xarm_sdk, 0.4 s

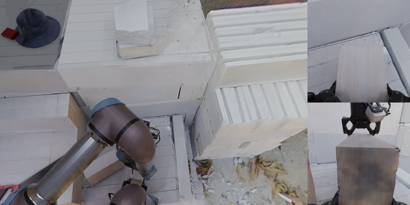R 287 66 134, 89 -27 -36, -27 -96 4, 74. L 541 0 183, 34 -15 -93, -27 -96 5, 73. Camera 69 1 1480, 47 -3 -88, -4 -100 2
right.set_servo_cartesian([287.0, 65.8, 134.2, 173.1, -68.9, -9.5])
right.set_gripper_position(714)
left.set_servo_cartesian([541.4, -0.4, 182.8, 176.8, -21.8, -14.3])
left.set_gripper_position(713)

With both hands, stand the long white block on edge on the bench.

right.set_servo_cartesian([286.9, 63.9, 127.3, 172.8, -69.0, -9.3])
right.set_gripper_position(320)
left.set_servo_cartesian([542.3, -2.3, 178.4, 176.4, -21.9, -14.2])
left.set_gripper_position(331)
